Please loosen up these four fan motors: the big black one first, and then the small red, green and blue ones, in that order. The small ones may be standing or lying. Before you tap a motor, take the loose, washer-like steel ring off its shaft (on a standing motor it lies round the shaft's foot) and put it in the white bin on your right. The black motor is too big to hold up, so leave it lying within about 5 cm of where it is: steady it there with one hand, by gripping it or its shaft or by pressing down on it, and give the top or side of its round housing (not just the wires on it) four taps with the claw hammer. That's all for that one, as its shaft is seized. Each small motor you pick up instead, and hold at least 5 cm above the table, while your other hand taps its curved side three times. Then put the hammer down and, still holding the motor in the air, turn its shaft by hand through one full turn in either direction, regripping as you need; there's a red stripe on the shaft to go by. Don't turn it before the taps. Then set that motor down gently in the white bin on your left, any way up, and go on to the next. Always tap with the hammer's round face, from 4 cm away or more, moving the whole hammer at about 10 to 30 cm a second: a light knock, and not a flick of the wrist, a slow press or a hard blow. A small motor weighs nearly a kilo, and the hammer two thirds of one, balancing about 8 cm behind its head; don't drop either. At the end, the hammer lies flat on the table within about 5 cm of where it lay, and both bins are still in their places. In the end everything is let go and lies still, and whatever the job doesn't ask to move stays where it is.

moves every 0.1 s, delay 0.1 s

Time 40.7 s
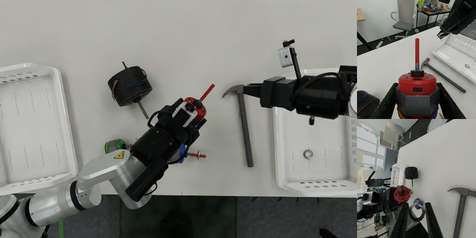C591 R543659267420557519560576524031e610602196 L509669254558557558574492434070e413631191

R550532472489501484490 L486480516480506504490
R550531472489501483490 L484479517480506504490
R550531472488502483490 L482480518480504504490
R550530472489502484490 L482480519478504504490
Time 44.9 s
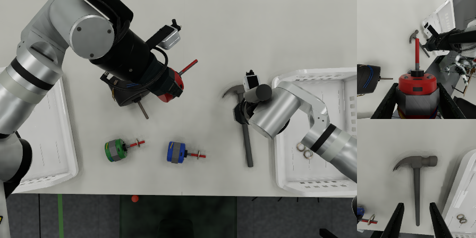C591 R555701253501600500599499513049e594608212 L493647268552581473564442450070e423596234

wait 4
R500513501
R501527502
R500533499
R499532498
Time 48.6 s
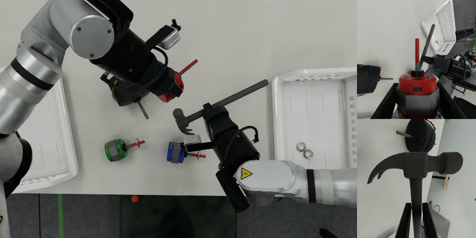C591 R520677256465564568477423560020e598604211 L493647268552581473564442450070e423596234

R499497502
R499497502
R499497502
R498497502
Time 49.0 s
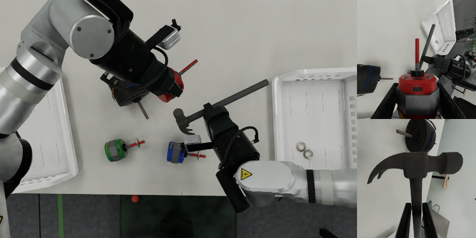C591 R520677256465564569477423560020e598604211 L493647268552581473564442450070e423596234

R499498502
R499498502
R499498501
hold
hold
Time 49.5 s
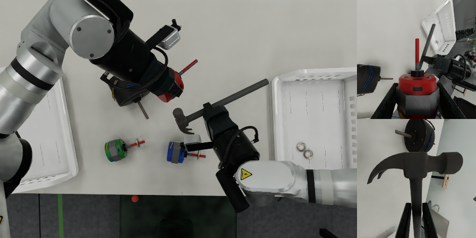C591 R520677257465563569477423559020e598604212 L493647268552581473564442450070e423596234

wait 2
R495486512
R490472523
R487462530
R488462529
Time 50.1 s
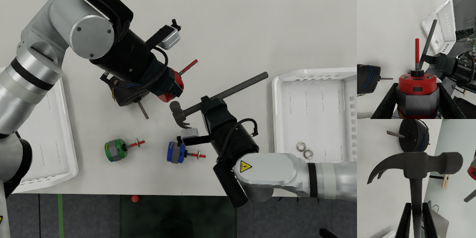C591 R518670262465564568477423560020e597601215 L493647268552581473564442450070e423596234

R497491507
R506520485
R512537472e508527476 L501501498
R514543467e508528473
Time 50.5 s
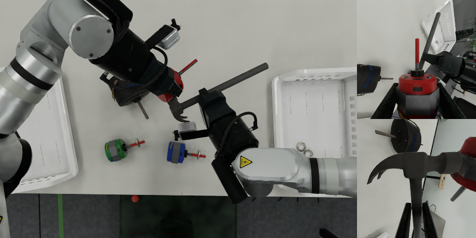C591 R517668264464562570477421557020e596599216 L493647268552581473565442450070e423596234

R504512491
R493482513
R486461529
R487460530
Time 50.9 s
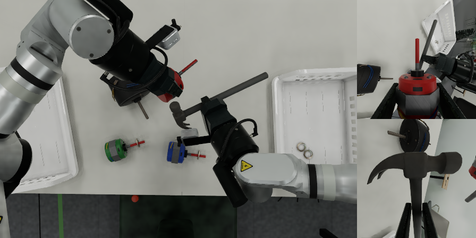C591 R518670262465564568477423560020e597602213 L493647268552581473565442450070e423596234

R498492506
R507520485
R512537472 L499502499
R513543467e507527473
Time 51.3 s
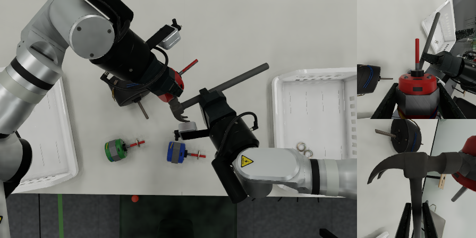C591 R517668264465562570477421557020e597600215 L494647268552581473564442450070e423596234

R503512490e503510489
R494483512
R486461530
R488460530
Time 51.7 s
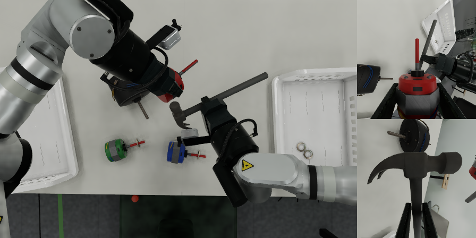C591 R518670262465564568477423560020e598603212 L494647268552581473564442450070e423596234

R497491507
R507520485
R511537471 L501502498
R513543467
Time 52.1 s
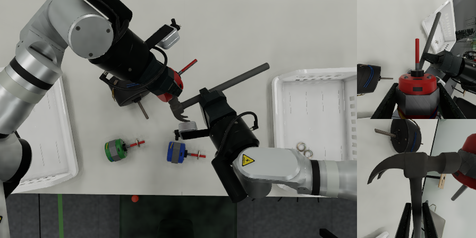C591 R518668264465562570477421557020e598602213 L493647268552581473565442450070e423596234

R507527479e504517481
R503512490e503508490
R499502498
R500501498
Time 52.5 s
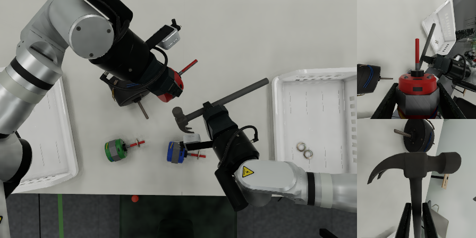C591 R520677257465563569477422559020e599608207 L493647268552581473564442450070e423596234

R500501498
R500501498
R499501499
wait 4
R503502501495509503490
R506503502489518506490
R509505502486526507490
R511507501485531508490
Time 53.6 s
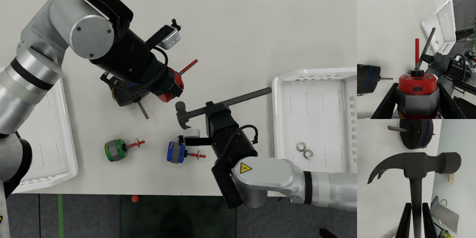C591 R522678257474569568493429570020e597609207 L493647268552581473564442450070e423596234

R516516499484533508490
R521523498484533508490
R529531496482533507490
R533535495481532507490
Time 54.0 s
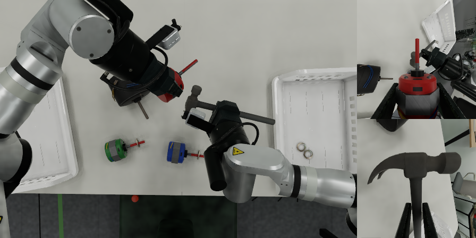C591 R530686256495582556537449577020e593615206 L493647268552581473564442450070e423596234

R534530496482532507490e499510488
R531524496483533509490e500509489
R529517496483534510490
R529512498483533509490
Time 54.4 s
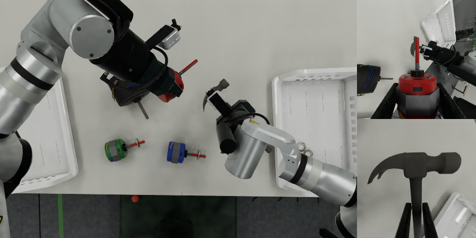C591 R543697254505595532576476560020e592618203 L493647268552581473564442450070e423596234

R527509501483533508490
R527511500483533507490
R518525500488524505490
R511539501493515502490
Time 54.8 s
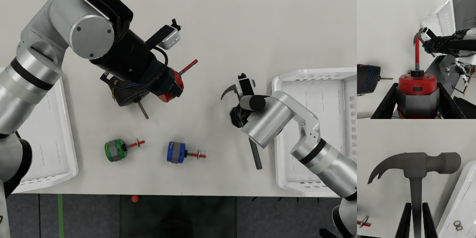C591 R553703253502600507597496522020e591618203 L493647268552581473564442450070e423596234

R503537498496507501490
R498528499
R497520500
R499515499
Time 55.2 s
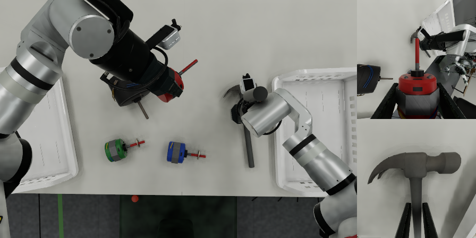C591 R555716253501600503599499512020e585622204 L493647268552581473564442450070e423596234

R500508500500500500531
R499503500500500500531
R500501498499500500525
R501501498499500500506
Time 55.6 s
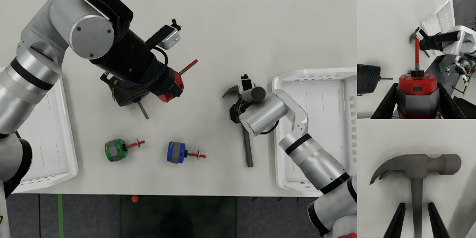C591 R555719254500600503599499512044e583623204 L493647268552581473564442450070e423596234

R501501498
R501501498
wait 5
R501485500
R501470500
R500459501501498504500
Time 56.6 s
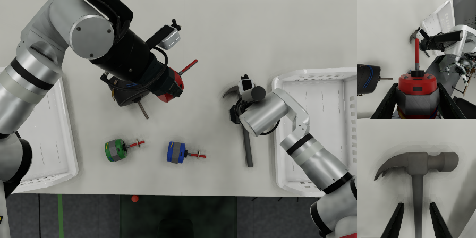C591 R554715253500600502599499512049e585622204 L493647268552581473564442450070e423596234

R498455500500496508500
R496451499501493516482
R493449499501491523482
R494449498502491527490 L505500492501509496490
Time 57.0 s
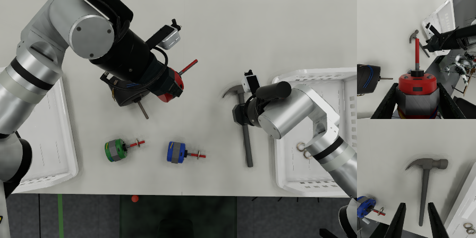C591 R551696253481598501596518521038e596615201 L493647268552581473564442450070e423596234

R492449498504491529500 L511501484502519492490
R491450497505491530500 L517501477502525488490
R490451497505491531500 L519501474503528485490
R490451497507493533500 L520501472503529482490
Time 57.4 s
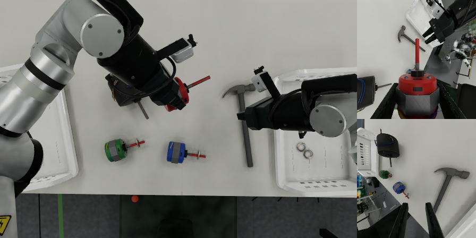C591 R545674252440580501574555538032e606610193 L498647261552576461538438431070e427598234

R490451496508493534500 L520501472502528481490
R488451496508494534500 L516501477501521484490
R486450497508496534500 L513500481500516486490
R489460498507498528500 L506500490500508492490e504498502
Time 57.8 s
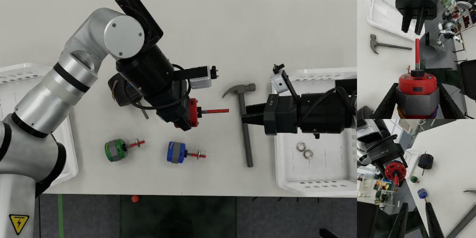C591 R539652250409541500535577554032e605613188 L505648250552564444494437423070e435602234

R492469498506499522500 L503500496e498494503
R495484499504499511500 L498500501
R499496500
hold
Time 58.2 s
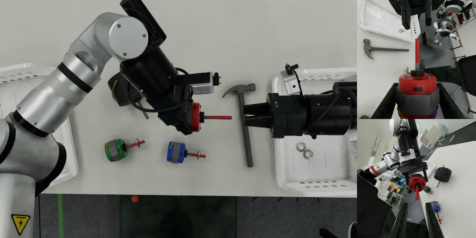C591 R536641250402518500514579560032e601618187 L506648249553562442489437423070e435601234

hold
hold
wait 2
R485504498500501500500
R470507496500502500500
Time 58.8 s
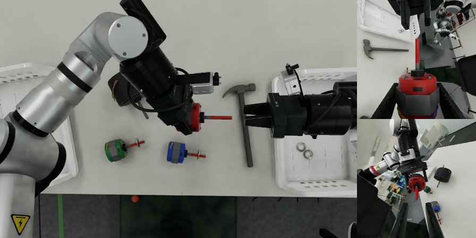C591 R536641250402518501515578561032e601619187 L506648249553562441488437423070e435601234

R466507495
R469506497
R482503498500500501468
R493499499500500501468
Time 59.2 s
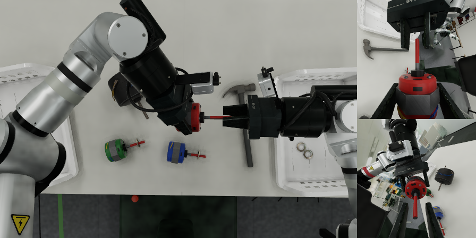C591 R524644249402518502516578560025e598622186 L506648249553562441488437423070e435601235

R498500500500500500482
R499500500500500500493 Le498494503
R499500500486503500493 L500500500503499500490e491494502
R499500500473505500493 L500500501507499501490
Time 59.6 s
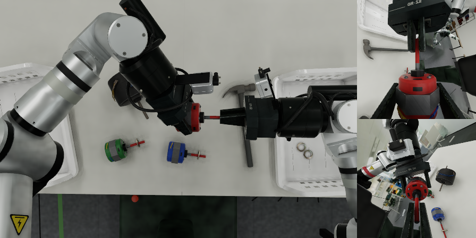C591 R524644249402518502515578560008e597622186 L506648249553561441488437423070e435600235

R500501500461507499493 L501501500511498500490
R500501500451508499493 L501502500513497500490
R500501500449509500493 L500501500514497500490
R500500500449509500493 L500501501514497500490
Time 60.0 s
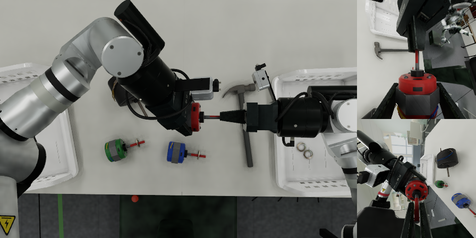C591 R524644249402517502517598495008e600619187 L506648249554571454491451413070e426599234

R499500499449508499493e513483508 L500501500514497500490
R499501499449508499493e513482509 L500501500514497500490
R500500498449508499493 L501501500514498499490
R500500498449508500493 L501501500514498499490
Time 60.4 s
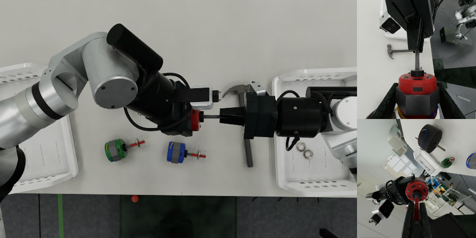C591 R523644249402518503510565425008e604614189 L506648250555579472494470405070e418598231

R500499498449508500493 L501501500514497499490
R500499499449508500493 L501501500514497499490
R499499499449509500493 L501501500514497500490
R499499500449509500493 L500501501514498500490
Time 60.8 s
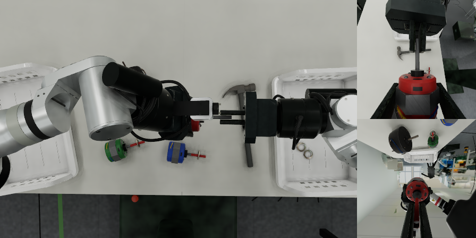C591 R524644249402517502496492400008e607608192 L506648250556582491498490401070e413597229

R499499499449508500492 L500501500514498499490
R499498499449508500492 L501501500514497499490
R500499499449508500492 L501501500514498499490
R499499499449508500492 L501500500514498499490
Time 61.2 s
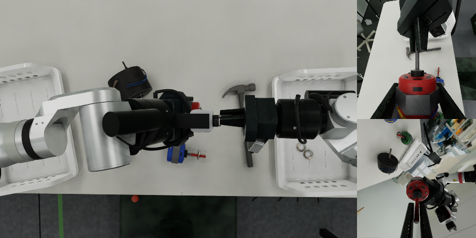C591 R524644250401517503485424437009e609603195 L506648250556582510502511401070e409598227

R499500498449508499492 L500500500514498500490
R500500498449508499493 L501500499514498500490
R500500497449508500493 L501500499514498500490
R500500497449508500493e501495502 L501501499514499499490
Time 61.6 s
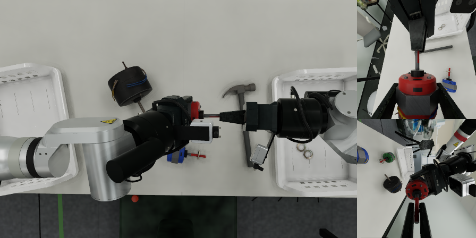C591 R523644250402517503483401502008e610598199 L506648251555579527505529404070e408600225

R500500498449508500493e501497501 L501501500514499499490
R500500497449508500493 L501501499514498500490
R500500497448508500493 L501500499514498500490
R500500498449508500493 L501500500514498500490
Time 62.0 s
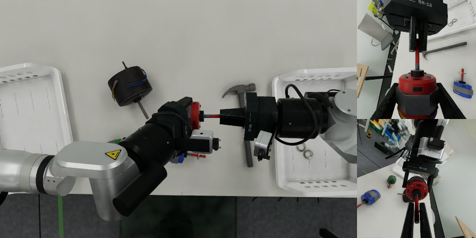C591 R523644250402517503492440579008e610596201 L506648251554570546508550414070e408607220

R499500498458507500493e500499501 L500500500512498500490
R499500497467505500493e500502498 L501500499510499499490
R499500497483503500493 L501500499505500500490
R500501497495500500493
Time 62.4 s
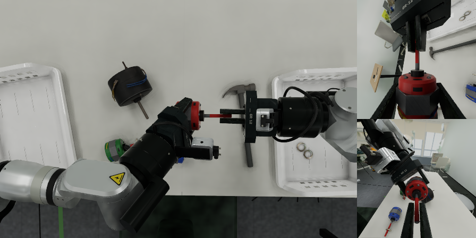C591 R523644250402518503501491600008e610594202 L506648251553562558511563423070e409612216

R500500498
R500500498
hold
hold
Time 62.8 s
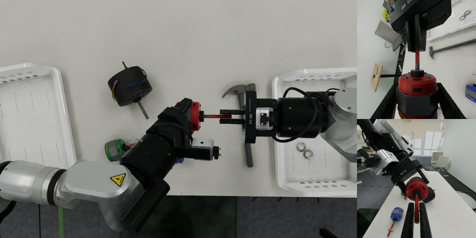C591 R523644250402518503501494600008e610594202 L506648251553562558511563423070e409613216

hold
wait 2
R500500499500500500525
R499500499500500500525
R517497500501500500540
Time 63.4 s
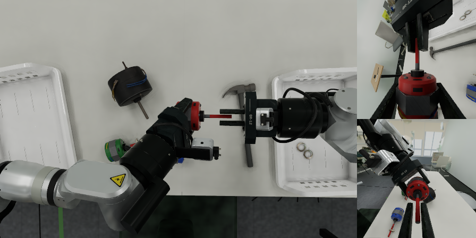C591 R523644249402518502501494600013e610594202 L506648251553562558510563423070e409613216

R535494501502500500527
R539496505518499498514e510498483
R533498506533497498500e508505480
R523501504537497498500 L481507501492491497490
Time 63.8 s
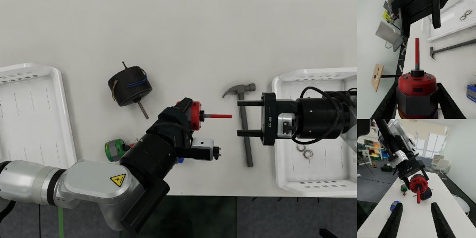C591 R533642249402518501498482598055e613592198 L506648251553562558511563423070e409612216

R514503503538496498500 L462512502483483493490
R508503504538495497500 L445518505478475493490
R506503504538494497500 L439518506477471492490
R505503504539494497500 L437519506478469493490
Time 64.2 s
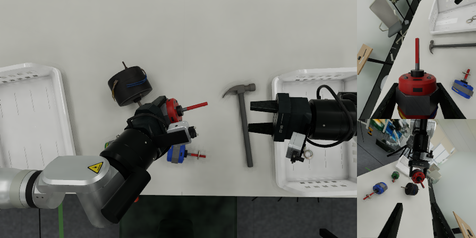C591 R540642250402521505489432572055e614594193 L494652252546570555533544417070e401610211

R505502504539494497500e499512489 L436519506479468494490
R504502504538494497500e499512490 L435520506480467495490
R503502503538493497500 L435520506482466495490
R504502503538493496500 L436520506484464496490e486493478
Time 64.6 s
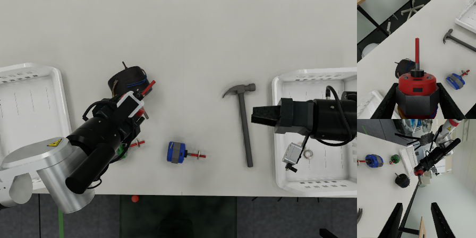C591 R542644251403523507478405520055e614598190 L468659255529583548573513433070e390604202

R504502503538493496500 L435520505485463497490e490496481
R504502503538492496500 L435520504487462498490
R504502503538492496500 L435520504489462499490
R505502505538492496500 L436520504491462500490
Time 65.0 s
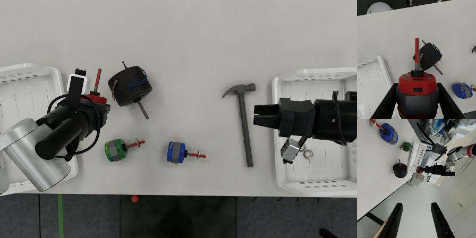C591 R543645251404526510472415455055e613602187 L440668258508592539599497486070e385602194

R505503504538492495500 L435520504492461500490
R504502504538492495500 L436520503494461501490
R504502503538492495500 L436519503496461502490
R504501504538491494500 L437520502498461503490
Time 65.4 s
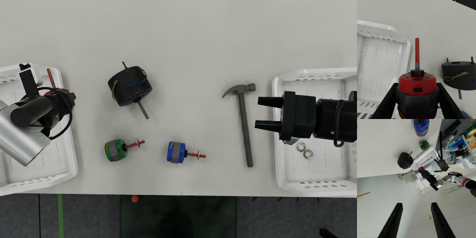C591 R545646253405529513475457413055e612606184 L414676261488595530591498542070e385603192

R504501504537491494500e498505496 L437520502499461504490e510516501
R504501504538491494500 L441522501501463505490e513519503
R505502504538491493500 L446524503503465505490
R504502503537490493500 L458532502503473504490
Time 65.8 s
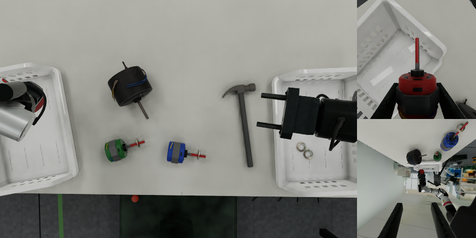C591 R547647254406531516488514402055e610608182 L389684264469593519555501584070e389610192

R504501504537490493500 L466537501502480504490
R504501504537490493500 L484543498500489502490
R504501504537490493500 L495545497499496501490
R504502504537489493500 L501537497
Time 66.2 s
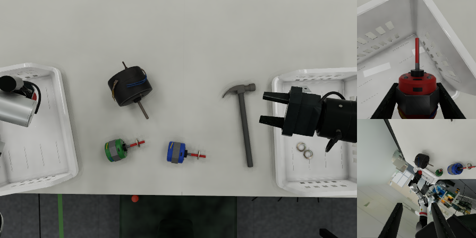C591 R549649254408534518509565425055e608612181 L378699265461591515533499594070e397616197

R504502504537489492500 L499526496
R505501504536490492500 L498517498
R505501504536489492500 L498514498
R504502504536489491500 L498508498499500501514
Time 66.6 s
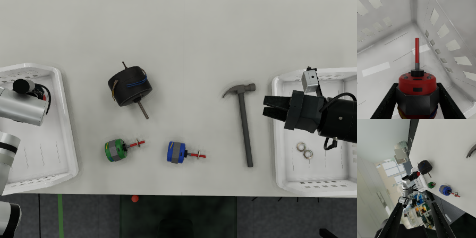C591 R551650255409535521529592473055e606615179 L379710265462591515533499594070e403620200

R504501504535489491500 L498503497499500501511
R504500503533490492500 L498501496499500500508
R504501504531491492500 L498502494
R503501502517495496500 L498503494
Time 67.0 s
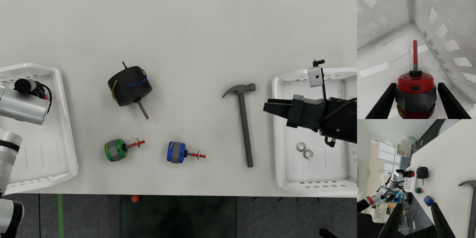C591 R552651256410537524543586527055e604617178 L378710266461591516534498594080e404620201

R501499501504499499500 L499503494
R501499502 L499503495
R501499502 L499502496
R501499502 L499501498
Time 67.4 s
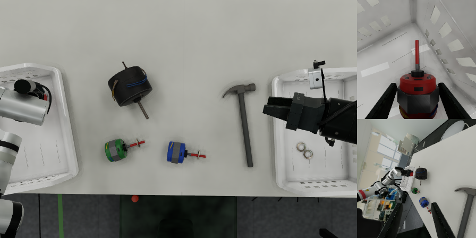C591 R552651256410537524544583535055e604618178 L378711265461591515533499594080e403620201

R501499502
R501499502
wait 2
L500483500500500500509
L500467500500500500509
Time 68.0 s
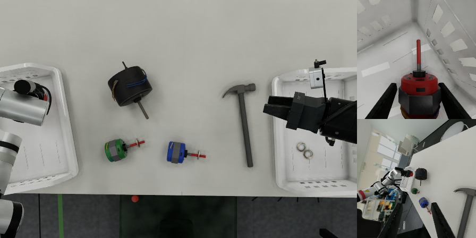C591 R552651257411537525544582535055e604618178 L378710264461591514533500594082e402620200

L500456501500502500505
L501453498499503500500
L514464491494517498500
L527476483489530496500
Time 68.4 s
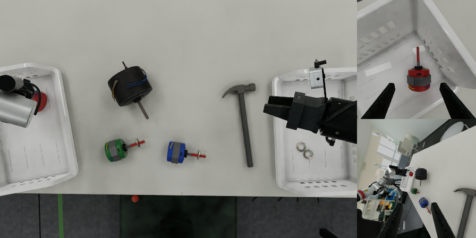C591 R553651257411537525544582535055e604618178 L380693263463592513540502592088e394614195

L533490476488535495500
L533498476489537495500
L534503475490537495500
L535504477491537495500
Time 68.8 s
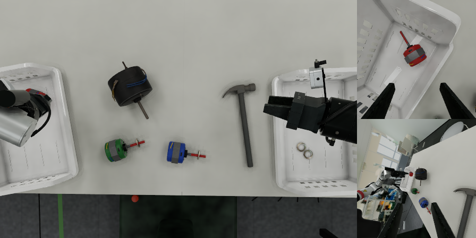C591 R553651257411537525544582535055e604618178 L394690254477596513580511558088e387608190

L535505476493538494500
L535505477494538494500
L535505475496538494500
L536505476498538494500
